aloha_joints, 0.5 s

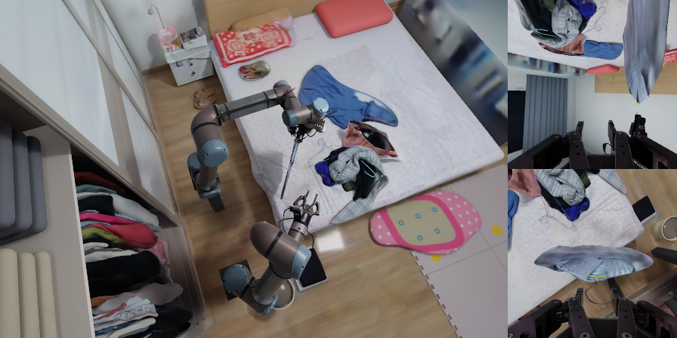R joints 92 -102 -80 -97 96 218, -540 -232 661, 15 -11 -98, 60 80 0, 45. L joints -235 -116 -141 73 100 0, -494 78 614, -70 -71 -7, 71 -71 0, 39. Camera -74 370 1977, -13 -36 -93, -94 34 0
[-4.096, -2.022, -2.461, 1.266, 1.747, -0.002, 0.45, 1.598, -1.774, -1.398, -1.685, 1.680, 3.813, 0.52]

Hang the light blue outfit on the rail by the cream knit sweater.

[-4.096, -2.022, -2.462, 1.267, 1.747, -0.001, 0.45, 1.262, -2.075, -0.964, -1.955, 1.703, 3.600, 0.07]
